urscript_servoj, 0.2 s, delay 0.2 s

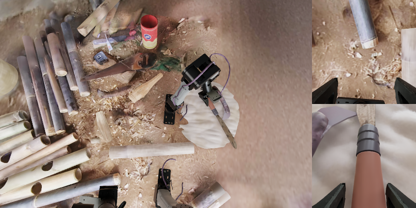R joints -137 104 47 -45 49 106, -255 -298 37, -42 63 -65, 84 54 -1, 44. L joints -2 75 86 -86 -2 -6, 241 228 261, 25 2 -97, 8 -100 0, 61. Camera 68 -5 940, 3 -26 -96, -99 -11 0
servoj([-2.3870, 1.8200, 0.8251, -0.7770, 0.8467, 1.8548]) # right
rq_move(130) # right
servoj([-0.0303, 1.3095, 1.4970, -1.5049, -0.0325, -0.1094]) # left
rq_move(80) # left

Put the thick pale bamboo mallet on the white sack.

servoj([-2.3554, 1.7645, 0.8833, -0.9580, 0.8347, 1.8973]) # right
rq_move(101) # right
rq_move(78) # left
